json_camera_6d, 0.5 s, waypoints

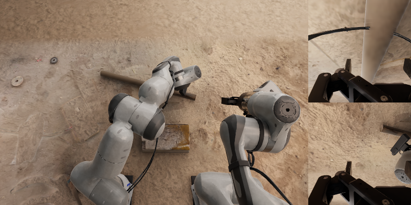R 351 -12 823, 4 -9 100, -100 -2 4, 87. L 34 -107 1263, -57 16 81, -30 87 -39, 88. Camera 1162, -3 -41 -91
{"right": {"position": [0.351, -0.012, 0.823], "rotation": [-0.014, 0.996, 0.087, -0.999, -0.017, 0.037], "gripper": 0.087}, "left": {"position": [0.034, -0.107, 1.263], "rotation": [0.766, 0.464, 0.445, -0.304, 0.871, -0.386], "gripper": 0.088}}

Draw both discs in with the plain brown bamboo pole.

{"right": {"position": [0.351, -0.012, 0.823], "rotation": [-0.014, 0.996, 0.087, -0.999, -0.017, 0.037], "gripper": 0.088}, "left": {"position": [0.030, -0.097, 1.296], "rotation": [0.766, 0.461, 0.447, -0.302, 0.873, -0.383], "gripper": 0.088}}
